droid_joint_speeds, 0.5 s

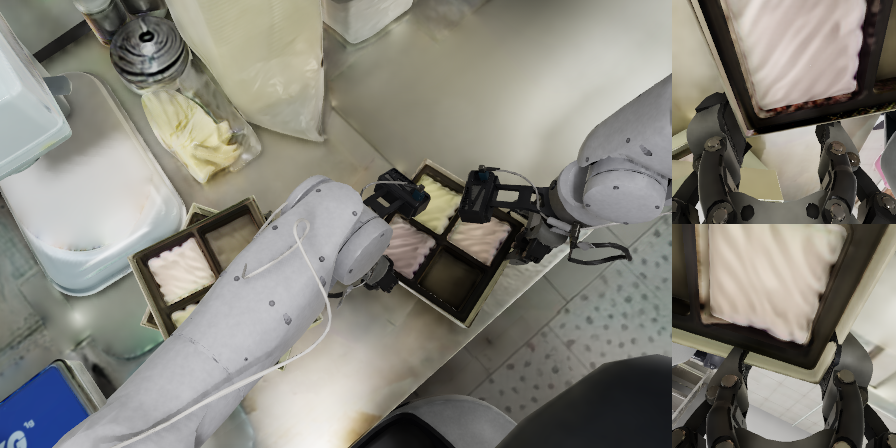R joints -119 52 66 -128 19 -5 1, 230 -342 65, 9 21 -97, 51 -85 -14, 59. L joints 1 -101 18 -63 -4 -9 -60, 330 -156 62, -11 -19 -98, -98 -14 13, 58. Camera 225 -2 881, 22 -18 -96, -64 -77 0

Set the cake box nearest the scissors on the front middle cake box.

[0.64, 0.27, -0.03, -0.19, 0.20, -0.31, 0.37, 0.53, -0.21, 0.29, -0.31, -0.40, -0.10, 0.19, -0.29, 0.54]
